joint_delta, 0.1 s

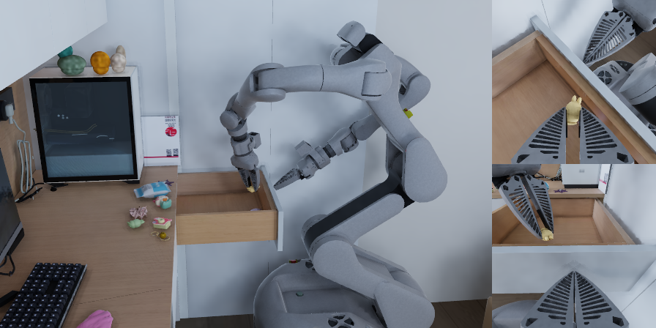R joints -132 2 3 -138 1 -1 3, 221 -243 -54, 82 0 -57, -1 -100 -1, 0. L joints -44 4 118 -91 -47 24 -44, 329 -172 -21, -23 -27 -94, -76 65 0, 22. Camera 561 1720 768, -10 -93 -34, -99 11 0

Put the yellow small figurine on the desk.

L508507487497514510492478
